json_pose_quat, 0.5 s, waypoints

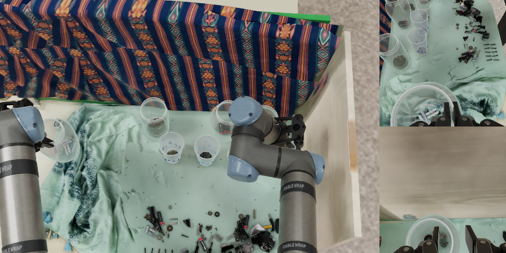R 528 -287 207, 0 -53 -85, -100 0 0, 35. L 447 358 364, 0 -52 -85, -100 0 0, 7. Camera 72 -32 1459, 38 3 -92, 8 -100 0
{"right": {"position": [0.528, -0.287, 0.207], "rotation": [0.194, 0.680, -0.680, 0.193], "gripper": 0.035}, "left": {"position": [0.447, 0.358, 0.364], "rotation": [0.190, 0.680, -0.681, 0.193], "gripper": 0.007}}

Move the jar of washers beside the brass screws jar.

{"right": {"position": [0.528, -0.287, 0.206], "gripper": 0.036}, "left": {"rotation": [0.190, 0.681, -0.680, 0.193], "gripper": 0.000}}
